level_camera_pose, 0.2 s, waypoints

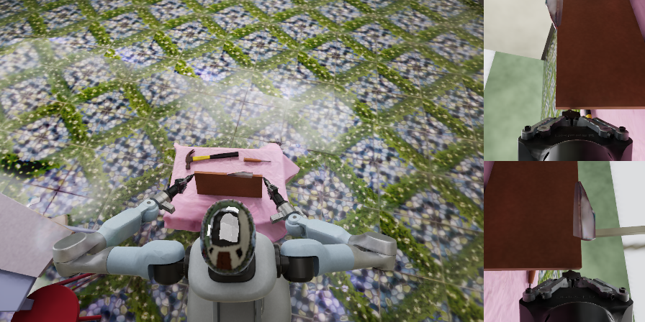R 102 1225 560, -45 16 88, 0 -98 18, 0. L -273 1229 584, 59 28 76, -4 95 -32, 0. Camera 1377, -1 88 48, 100 1 0
R525806390455516588500402518000 L432807396559528576496595468000

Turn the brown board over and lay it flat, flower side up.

R523806384453508588501400510000 L435806390562519576499597476000
